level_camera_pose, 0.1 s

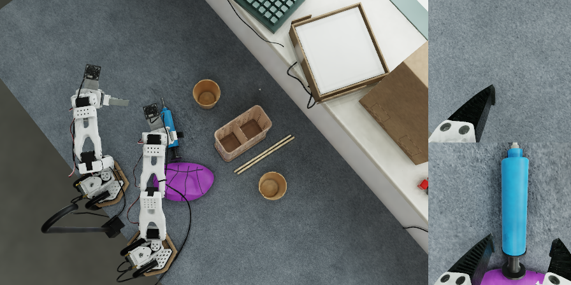R -136 1439 257, 3 98 19, 95 -9 29, 55. L -324 1395 369, -5 92 40, 98 12 -15, 110. Camera 1485, 0 99 16, 100 0 0
R466860314503598519595491529055 L419849342495592540598512485110

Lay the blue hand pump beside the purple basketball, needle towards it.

R467865315503598517596492528055
